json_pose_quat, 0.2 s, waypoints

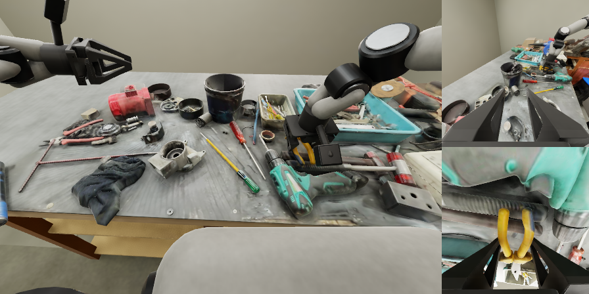R 383 -154 39, 15 -8 -99, -4 100 -9, 51. L 469 276 225, 37 -91 -17, -93 -37 0, 39. Base. Camera 62 61 365, 70 0 -71, 0 -100 0
{"right": {"position": [0.383, -0.154, 0.039], "rotation": [0.076, -0.021, 0.996, -0.042], "gripper": 0.051}, "left": {"position": [0.469, 0.276, 0.225], "rotation": [0.359, 0.634, -0.430, 0.534], "gripper": 0.039}, "base": [0.000, 0.000, 0.000]}

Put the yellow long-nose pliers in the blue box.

{"right": {"position": [0.378, -0.154, 0.058], "rotation": [0.069, -0.023, 0.997, -0.042], "gripper": 0.009}, "left": {"rotation": [0.360, 0.633, -0.430, 0.534], "gripper": 0.040}, "base": [0.000, 0.000, -0.001]}
